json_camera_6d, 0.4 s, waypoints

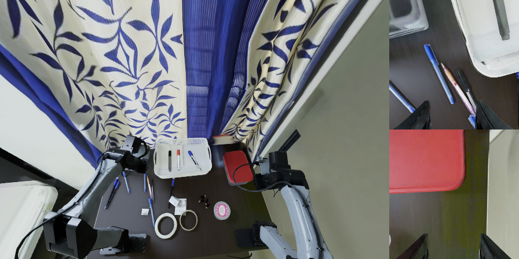R 307 249 726, -3 37 93, 100 -7 6, 44. L -265 192 784, 5 38 92, 98 14 -11, 40. Camera 901, 0 -63 -78
{"right": {"position": [0.307, 0.249, 0.726], "rotation": [-0.084, -0.927, 0.367, 0.996, -0.066, 0.059], "gripper": 0.044}, "left": {"position": [-0.265, 0.192, 0.784], "rotation": [0.172, -0.914, 0.368, 0.984, 0.142, -0.107], "gripper": 0.040}}

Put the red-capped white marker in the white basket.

{"right": {"position": [0.307, 0.249, 0.726], "rotation": [-0.084, -0.926, 0.367, 0.996, -0.066, 0.060], "gripper": 0.045}, "left": {"position": [-0.264, 0.196, 0.776], "rotation": [0.193, -0.913, 0.358, 0.979, 0.156, -0.129], "gripper": 0.041}}
